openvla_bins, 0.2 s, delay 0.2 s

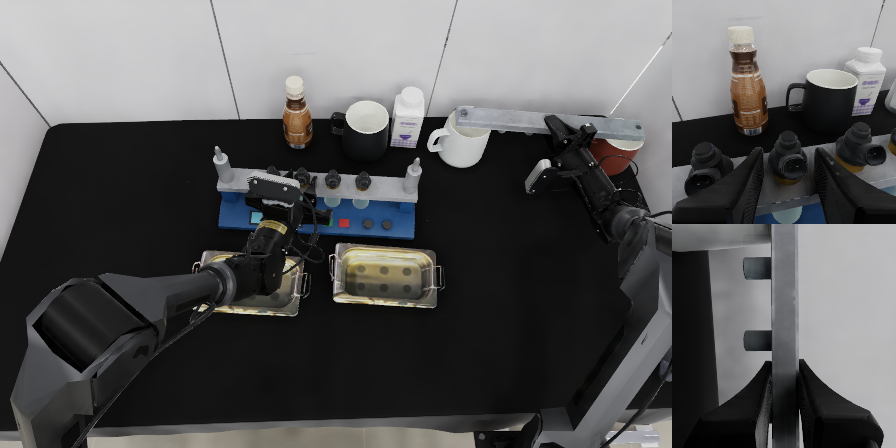R 403 -184 865, -30 -84 46, 3 -49 -87, 17. L -60 -75 800, 26 -68 68, 96 24 -13, 38. Camera 755, 2 -49 -87

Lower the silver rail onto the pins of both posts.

128 127 125 128 128 129 0 125 135 120 129 128 128 100
